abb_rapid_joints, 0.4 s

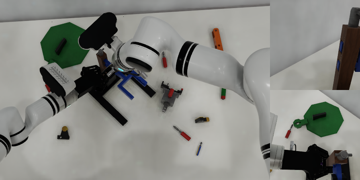R joints 90 94 -152 -56 89 55 21, 442 28 180, 25 22 -94, 66 -75 0, 8. L joints -38 -106 146 31 -6 35 -47, 471 54 79, 57 -66 -49, -76 -65 0, 20. Camera 111 -3 1038, 29 -3 -96, -9 -100 0
T_ROB_R: MoveAbsJ [89.9,94.5,-152.4,-56.1,88.7,55.2,20.9], vmax, fine, tool0;
T_ROB_R: g_MoveTo 7.9;
T_ROB_L: MoveAbsJ [-38.2,-105.6,146.2,31.4,-5.8,35.3,-47.4], vmax, fine, tool0;
T_ROB_L: g_MoveTo 19.9;

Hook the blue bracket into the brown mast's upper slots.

T_ROB_R: MoveAbsJ [90.9,96.3,-151.6,-51.8,89.8,55.6,18.4], vmax, fine, tool0;
T_ROB_R: g_MoveTo 0.0;
T_ROB_L: MoveAbsJ [-38.2,-105.6,146.1,31.4,-5.8,35.3,-47.6], vmax, fine, tool0;
T_ROB_L: g_MoveTo 0.0;
